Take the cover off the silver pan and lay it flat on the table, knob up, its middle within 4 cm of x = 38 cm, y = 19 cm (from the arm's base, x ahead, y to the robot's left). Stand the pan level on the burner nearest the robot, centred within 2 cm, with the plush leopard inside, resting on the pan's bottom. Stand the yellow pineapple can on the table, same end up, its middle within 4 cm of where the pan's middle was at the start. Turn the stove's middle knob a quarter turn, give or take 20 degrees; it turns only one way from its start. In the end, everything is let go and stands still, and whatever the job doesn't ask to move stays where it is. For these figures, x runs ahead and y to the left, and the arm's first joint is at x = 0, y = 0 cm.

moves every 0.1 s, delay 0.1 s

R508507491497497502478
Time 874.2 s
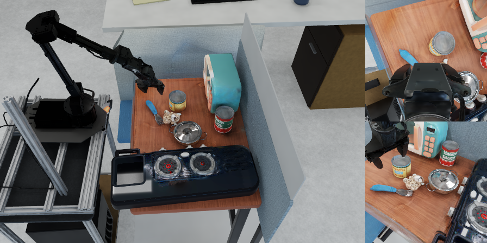C551 R478707452526592529406518530052

R517513484494494505478
R524518478492494506487
R525520476491492506500
R518515482494494505500
R518514482494493505500
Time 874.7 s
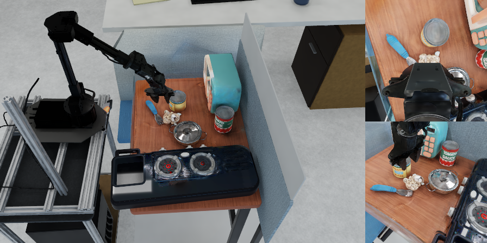C551 R487713443520596521403516517030

R522515480492490506500
R517513484495494505500
R517515484495493505500
R521515481493490506500
R517514484494493505500
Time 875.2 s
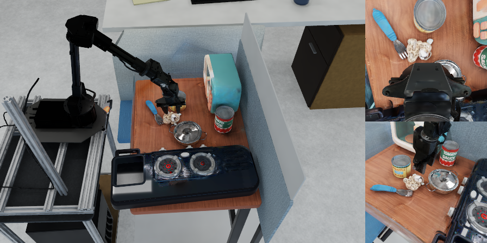C551 R497717434511599512401512498030

R514513486495494505500
R514512487495493505500
R515512487496493504500
R511511489497494504500
R506507494498498503500
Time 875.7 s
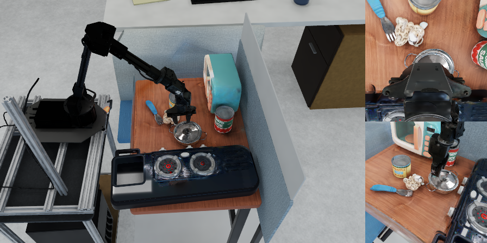C551 R503722428505600506401506487030

R506505495498497503500
R507503495497496503500
R507503494497496502500
R506503495497497502500
R506504495497497502500
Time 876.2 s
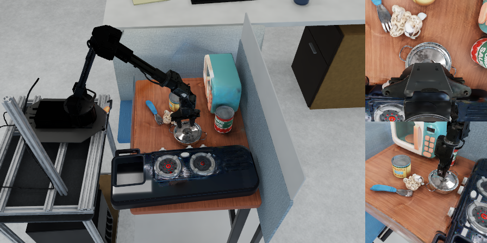C551 R506723425503600503402504481030

R506504495498497503500
R505504495498497503500
R503504497498498502500
R501503500
R501502501
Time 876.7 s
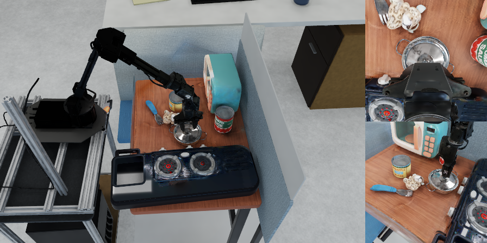C551 R507723424502600501402502478030

R501502501
R500502501
hold
hold
hold
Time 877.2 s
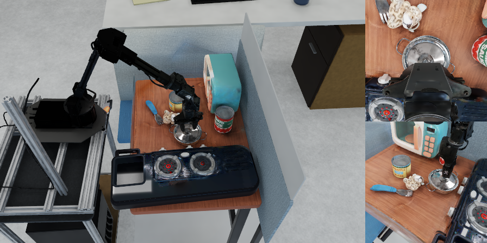C551 R507724423500600500403500477030

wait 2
R497510503
R495521507500500501500
R497521507501500501500
R499517505502501499500
R501509503501501499470
R500504502500501500470
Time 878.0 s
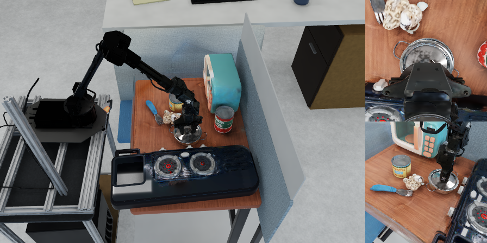C551 R507730424499600500403499477017

R501501502500501499483
R500501503501501499487
R500501503501500499487
R501500502500500499487
R503489501500500498490
R507477502500500496490
R504475501500499498490
R500475500499499500490
